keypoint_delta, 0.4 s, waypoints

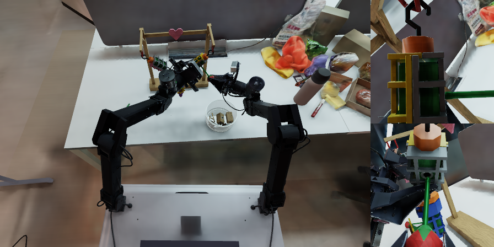R 108 649 585, -93 -11 35, 28 39 88, 30. L 34 608 627, 61 -2 80, 63 62 -47, 38. Camera 865, -1 87 48, 100 1 0

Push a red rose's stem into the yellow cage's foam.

R490492508501499501497495493 L500500500476476517523523482
